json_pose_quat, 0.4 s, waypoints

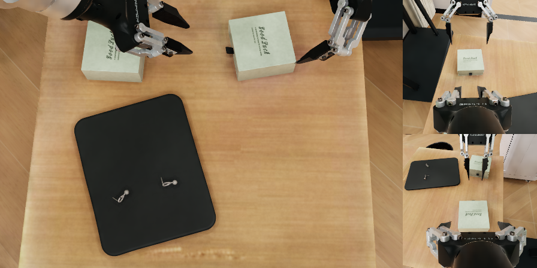R 635 -68 531, -13 57 -81, 98 21 0, 101. L 614 67 534, 11 -57 -81, -98 -18 -1, 36. Camera 303 2 1160, 28 6 -96, 6 -100 -4
{"right": {"position": [0.635, -0.068, 0.531], "rotation": [0.238, -0.598, -0.742, -0.189], "gripper": 0.101}, "left": {"position": [0.614, 0.067, 0.534], "rotation": [0.195, 0.731, -0.610, 0.238], "gripper": 0.036}}

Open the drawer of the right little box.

{"right": {"position": [0.637, -0.071, 0.532], "rotation": [0.233, -0.599, -0.743, -0.187], "gripper": 0.102}, "left": {"position": [0.612, 0.039, 0.528], "rotation": [0.194, 0.738, -0.599, 0.242], "gripper": 0.024}}
